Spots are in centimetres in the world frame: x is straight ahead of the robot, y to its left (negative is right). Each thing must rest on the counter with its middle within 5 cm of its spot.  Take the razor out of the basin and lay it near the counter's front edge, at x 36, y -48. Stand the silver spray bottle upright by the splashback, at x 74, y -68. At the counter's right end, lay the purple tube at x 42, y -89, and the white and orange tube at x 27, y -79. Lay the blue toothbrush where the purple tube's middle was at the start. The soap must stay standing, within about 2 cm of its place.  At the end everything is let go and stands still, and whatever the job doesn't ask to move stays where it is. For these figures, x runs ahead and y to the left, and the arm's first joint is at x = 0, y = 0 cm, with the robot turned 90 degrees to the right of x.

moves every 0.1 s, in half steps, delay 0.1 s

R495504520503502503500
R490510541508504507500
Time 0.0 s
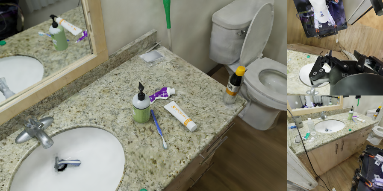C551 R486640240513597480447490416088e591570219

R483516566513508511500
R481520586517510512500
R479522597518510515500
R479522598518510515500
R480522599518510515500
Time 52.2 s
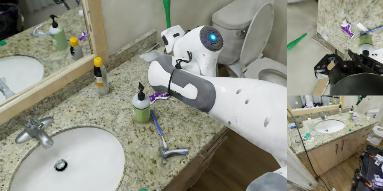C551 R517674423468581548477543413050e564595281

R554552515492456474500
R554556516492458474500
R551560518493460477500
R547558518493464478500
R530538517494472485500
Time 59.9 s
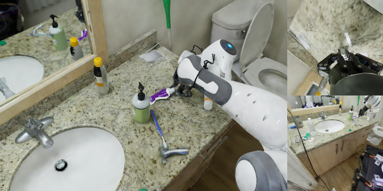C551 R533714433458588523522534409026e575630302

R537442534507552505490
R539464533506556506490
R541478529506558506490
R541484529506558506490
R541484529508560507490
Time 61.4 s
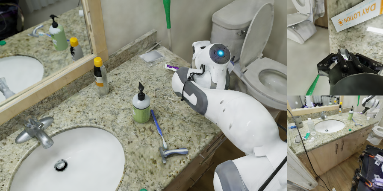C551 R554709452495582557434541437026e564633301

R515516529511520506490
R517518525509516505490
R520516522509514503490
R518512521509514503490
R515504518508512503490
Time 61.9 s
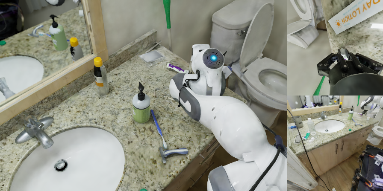C551 R555714454499581559430541442026e563639302

R513504517508508503490
R512504515508506503490
R515508512508506503490
R515506512508506503490
R518500510506506502490
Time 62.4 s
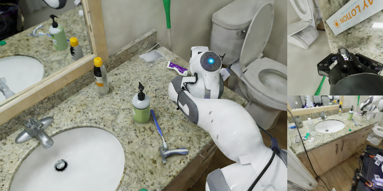C551 R554717455500580560429542444026e562643303

R518496510505506504490
R518492510505506504519
R518492510505506504519
R518492510505506504519
R516494510505506504511
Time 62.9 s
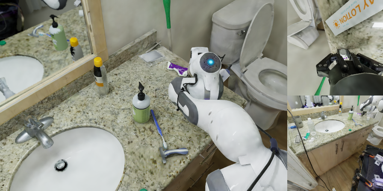C551 R555717455500580560428542445042e563644303

R513496506504504501500
R505500504
hold
hold
hold
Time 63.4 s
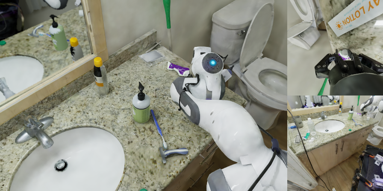C551 R557716456500579562426542447045e563644303

hold
hold
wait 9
R501482485
R502466471
R496448446497502501500
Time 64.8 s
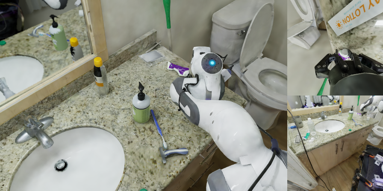C551 R556715457501578563427543447045e562641302

R488434418492504504500
R477440397487506506500
R467454381482510509500
R464472373480514510500
R462486372479516512500
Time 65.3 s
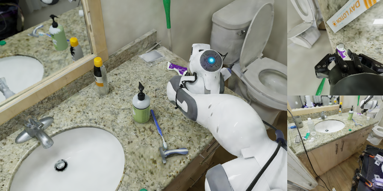C551 R551706447501580560424540449045e557626297

R464492373479516512500
R465494376478516514500
R464492378478516514494
R464490378476518513494
R462490377476518515495
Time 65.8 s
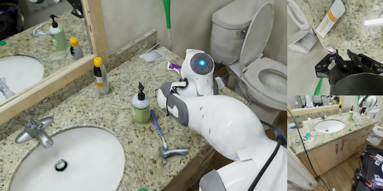C551 R542705431501585553418531453038e551612289

R460488378476516515500
R460488378476516515500
R460488378476516515500
R460490378478516516500
R457490379478516516500
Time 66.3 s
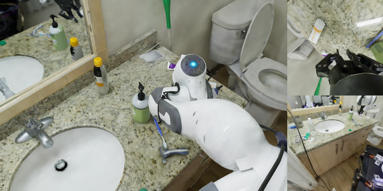C551 R534704418501589545412522458037e547604282

R457490379478516516500
R457490379478516516500
R457488379478516516495
R460488383478516516495
R472490404481512512500
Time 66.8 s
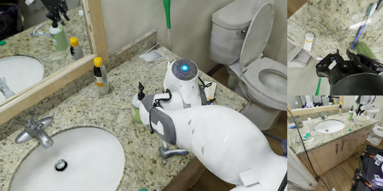C551 R524703401498593536407512466032e545596273

R478490412483510511500
R481492419484508509500
R482492424484508509500
R482492428484506509500
R489492441487504508500
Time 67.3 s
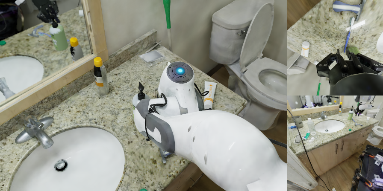C551 R520702392497595532405507470032e545592269

R491494446489504507500
R492494451489504507500
R490494450489504507500
R490494450489504507500
R490494450489504507500
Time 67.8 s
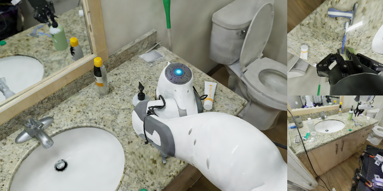C551 R518702388496596529404504472032e545590266

R490494448489504507500
R493494453489502507500
R495494458492502506500
R498494463492500506500
R499494466492500506500
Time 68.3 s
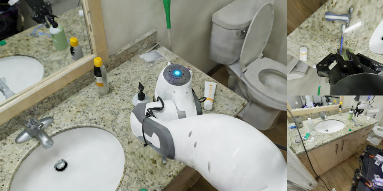C551 R517702386495596528404503474032e546589265

R500494468492500504500
R500494468492500504500
R499494472494500504500
R498494480496500505500
R498498487
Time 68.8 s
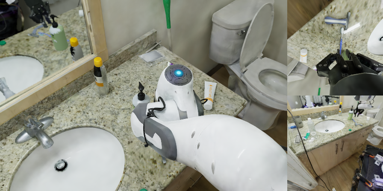C551 R517701382494597525403501475032e547588264

R499500496
hold
R501502504
R500502506
R500502506
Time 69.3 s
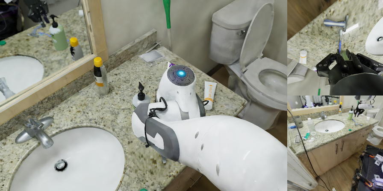C551 R517701381493597525403499474032e547587263

R500502506
R500502506
R500502506
R500502506
R500502506
R499518510
R495534513501498498500
R493554519
R491564525501496498500
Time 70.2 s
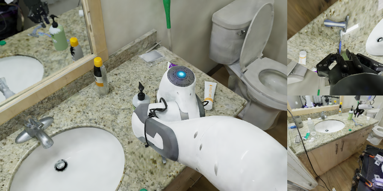C551 R517704381493597524404500473032e546588264

R491556526
R492550529
R492542529
R491536526
R491532526
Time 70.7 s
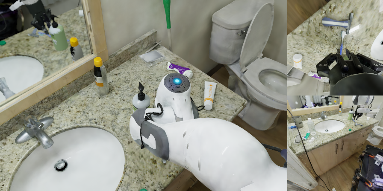C551 R516713382494597523404501472032e543593268

R492524523
R493520521
R491518520
R491520520
R491522520
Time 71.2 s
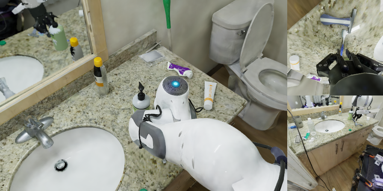C551 R516716383494597523404501472032e542595270

R493522521
R493516519
R494512517
R493506514
R493504514
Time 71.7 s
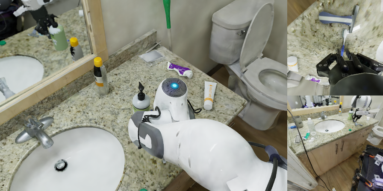C551 R516719384494597523404501472032e541597272

R494502513
R494502513
R496504511
R497504508
R499502504
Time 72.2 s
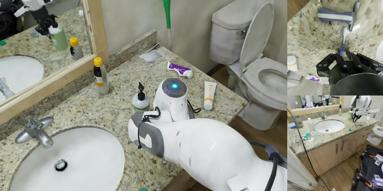C551 R515719386493597524404500472032e542597272

hold
hold
hold
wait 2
R501500498500500500468
R501500498500500500468
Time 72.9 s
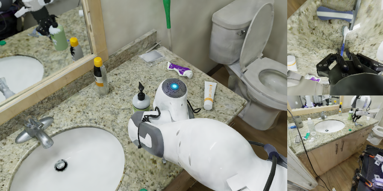C551 R515719386493597524404500472031e542597273

R501500498500500500471
R501500498500500500481
R501500498500500500488
R501500498500500500488
R501500498500500500488
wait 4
R501482498
R501466498
R503430499
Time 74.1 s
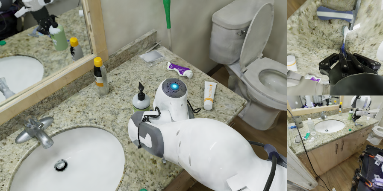C551 R515719386493597524404500472012e542597272

R504398499
R510366497
R513348494
R518338496
R522336499495502496490
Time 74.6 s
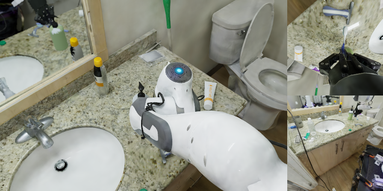C551 R515698389491596527405499470012e546591268

R524352517495504496490
R526370536495504496490
R524410559494506494490
R524446576494506492490
R524486589494504492490
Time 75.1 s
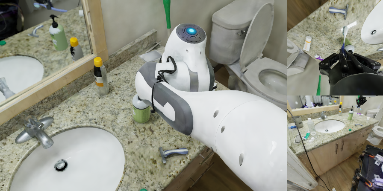C551 R517674395489596526405497470012e551587266

R517516597496504492490
R509542596496502492490
R502556592496502494490
R497566582495500496490
R496570573
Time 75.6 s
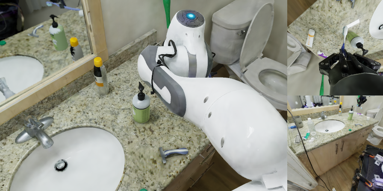C551 R520679410492596526404499472012e549598277

R495576564
R496578556
R496580549
R494580547
R494580547
